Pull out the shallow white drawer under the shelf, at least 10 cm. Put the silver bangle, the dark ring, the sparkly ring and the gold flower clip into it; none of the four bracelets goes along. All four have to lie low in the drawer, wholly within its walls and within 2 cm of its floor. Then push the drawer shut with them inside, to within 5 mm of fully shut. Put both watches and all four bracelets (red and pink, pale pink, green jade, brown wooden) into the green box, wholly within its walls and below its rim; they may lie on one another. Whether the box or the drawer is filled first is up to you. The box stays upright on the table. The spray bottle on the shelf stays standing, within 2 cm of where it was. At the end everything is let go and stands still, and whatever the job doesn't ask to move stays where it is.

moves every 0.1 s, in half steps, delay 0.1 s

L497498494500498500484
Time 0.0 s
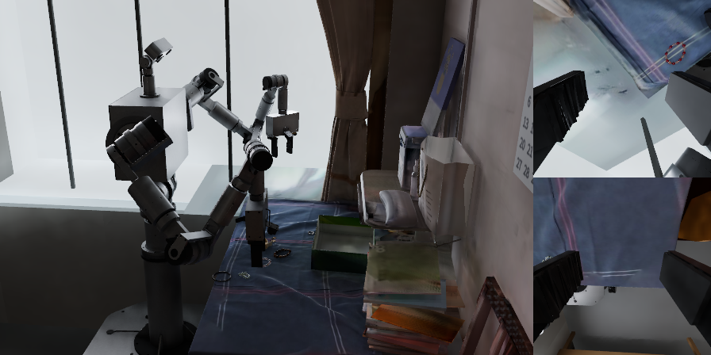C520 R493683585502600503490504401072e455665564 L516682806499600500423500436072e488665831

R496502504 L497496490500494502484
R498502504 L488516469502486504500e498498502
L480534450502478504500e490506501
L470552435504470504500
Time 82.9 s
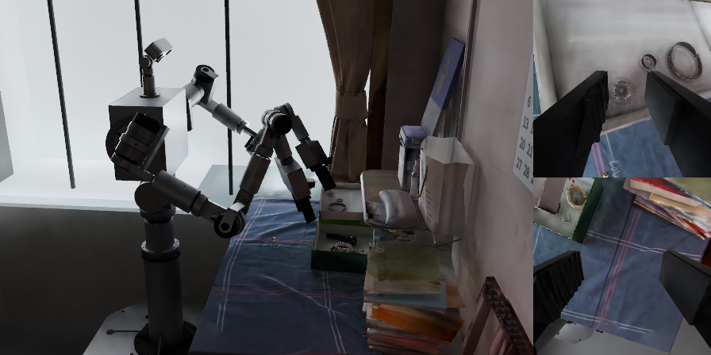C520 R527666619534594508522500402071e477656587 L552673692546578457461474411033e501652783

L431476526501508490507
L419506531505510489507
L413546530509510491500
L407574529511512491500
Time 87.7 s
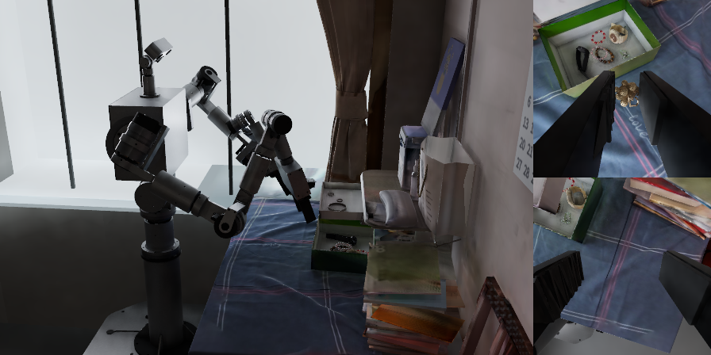C520 R527666619534594508522500402071e477656587 L524680701548577459436499423021e494662789

L609438469495502493490
L617452470495502493490
L614480473495502494490
L612510475498500496490
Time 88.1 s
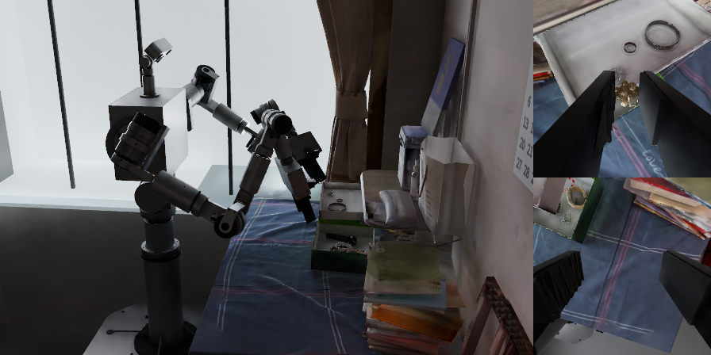C520 R527666619534594508522500402071e477656587 L548668693551573455434500425021e502652787

L582532478
L557550485500500498490
L531544488
L514534496
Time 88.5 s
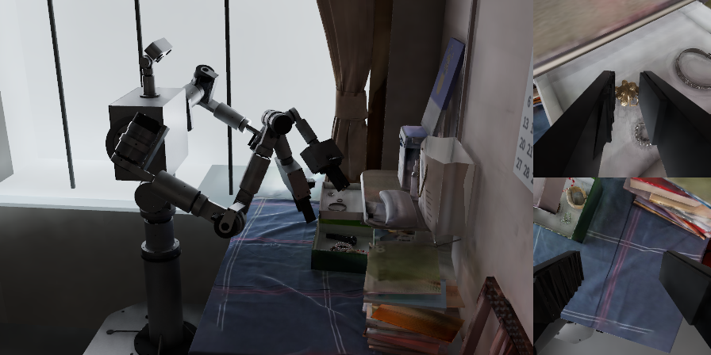C520 R527666619534594508522500402071e477656587 L564675689553571453434500425021e503649786

L504516500
hold
hold
hold
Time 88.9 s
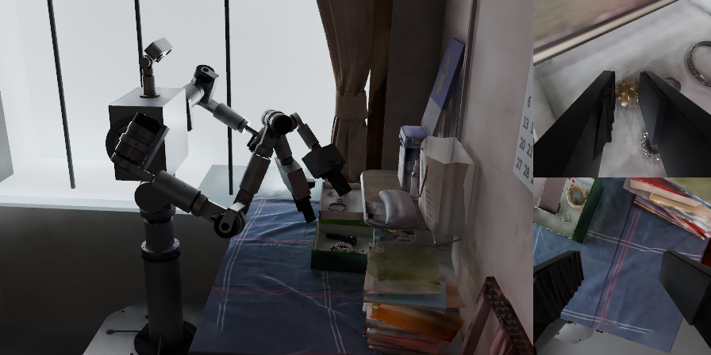C520 R527666619534594508522500402071e477656587 L565678688552571453434500425021e502651786

L500500500500500500514
L500500500500500500513
L494488503500500500508
L488476503
L458460505498496500500
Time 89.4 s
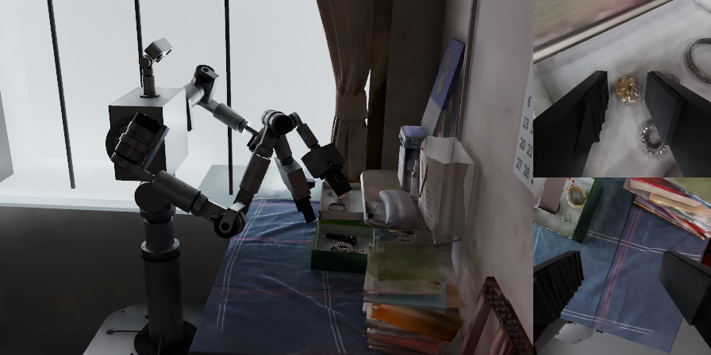C520 R527666619534594508522500402071e477656587 L564677689552572454434500425034e502651786

L432450508498492500500
L408468507500488500481
L392484504500486500481
L401514499500486500500
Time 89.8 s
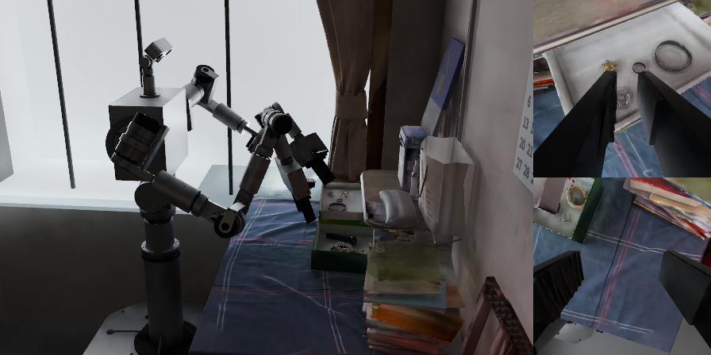C520 R527666619534594508522500402071e477656587 L549668691556571458441500420016e501652783

L421538499500484502500
L453552497500486502500
L483560496500490500500e491514505
L502544498e505498511
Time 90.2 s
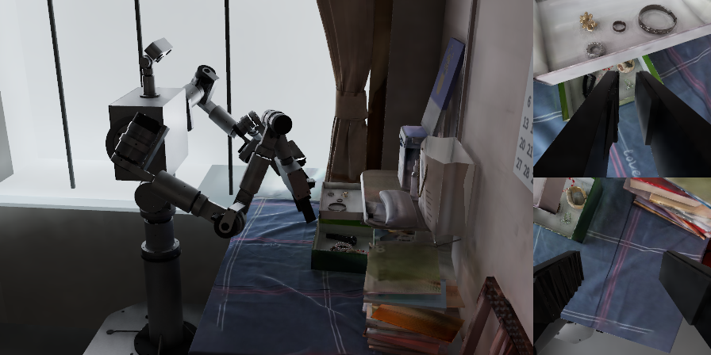C520 R527666619534594508522500402071e477656587 L535676691560572464450499414015e495658779

L514524498
L510510499
hold
hold
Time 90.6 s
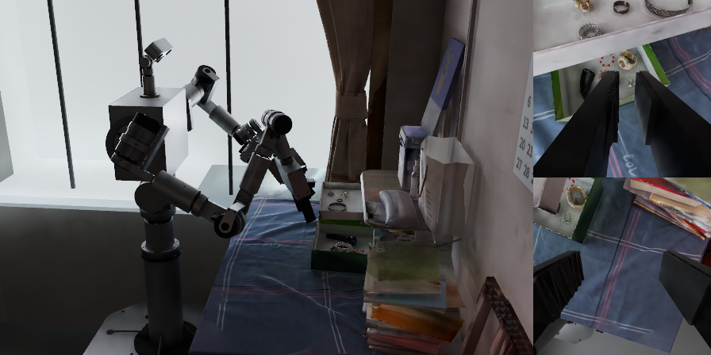C520 R527666619534594508522500402071e477656587 L536682690560572465451499413015e495658781

hold
L512500499
L522500497
L534500496
L544500495
